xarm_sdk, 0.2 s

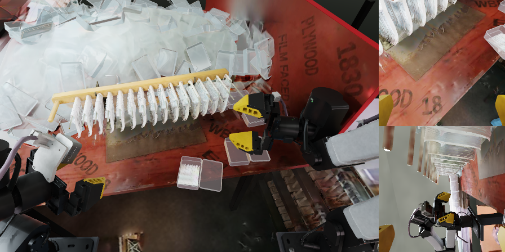R 248 -119 154, 20 98 -5, -9 -3 -100, 93. L 142 221 131, 67 -47 -58, -58 -82 0, 93. Camera -90 6 554, 64 -2 -77, -3 -100 1
right.set_servo_cartesian([247.9, -118.7, 153.7, -92.9, 4.9, -12.0])
right.set_gripper_position(845)
left.set_servo_cartesian([142.0, 220.5, 131.2, -179.9, -54.8, -35.4])
left.set_gripper_position(842)

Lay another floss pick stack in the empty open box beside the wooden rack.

right.set_servo_cartesian([258.8, -122.1, 157.9, -92.1, 9.1, -10.6])
right.set_gripper_position(850)
left.set_servo_cartesian([142.1, 220.7, 131.2, -179.9, -54.8, -35.4])
left.set_gripper_position(847)
